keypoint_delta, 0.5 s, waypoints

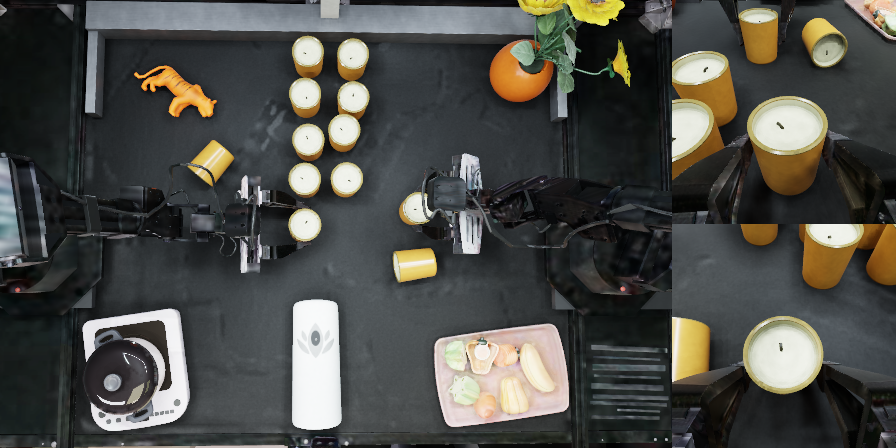R 160 826 82, -67 75 0, 1 1 100, 49. L -35 813 53, 95 30 0, 1 -2 -100, 49. Camera 856, 3 100 7, 100 -3 0

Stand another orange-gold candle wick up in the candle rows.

R500500500501500542500500458 L504503503503493546504491460
